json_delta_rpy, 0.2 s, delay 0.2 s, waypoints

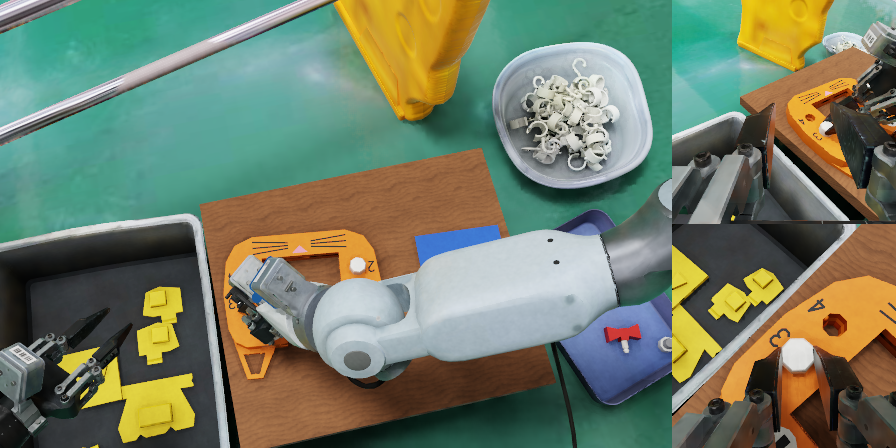R 403 122 187, 41 41 -82, 70 -71 0, 21. L 370 268 323, 63 -71 -32, -70 -69 17, 35. Camera 114 61 1193, 35 -8 -94, -21 -98 0

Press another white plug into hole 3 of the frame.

{"right": {"position": {"x": -0.5, "y": -0.6, "z": -1.2}, "rotation": {"roll": -0.5, "pitch": 0.4, "yaw": 0.0}, "grip": 0.34}, "left": {"position": {"x": -0.1, "y": 0.0, "z": -0.3}, "rotation": {"roll": 0.1, "pitch": 0.0, "yaw": 0.0}}}
